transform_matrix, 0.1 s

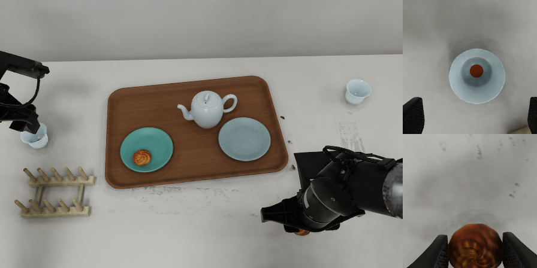R 236 -176 47, 12 1 -99, 4 -100 0, 39. L 432 368 103, 20 -6 -98, -36 -93 -2, 75. Camera 11 -3 672, 56 1 -83, -1 -100 -2
right matrix: 0.992 0.035 0.118 0.236 0.035 -0.999 0.007 -0.176 0.118 -0.003 -0.993 0.047; gripper: 0.039
left matrix: 0.913 -0.355 0.202 0.432 -0.351 -0.935 -0.061 0.368 0.211 -0.016 -0.977 0.103; gripper: 0.075

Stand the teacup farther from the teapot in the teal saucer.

right matrix: 0.991 0.034 0.132 0.239 0.033 -0.999 0.016 -0.174 0.133 -0.011 -0.991 0.055; gripper: 0.034
left matrix: 0.912 -0.359 0.198 0.431 -0.351 -0.933 -0.074 0.367 0.211 -0.002 -0.977 0.106; gripper: 0.076
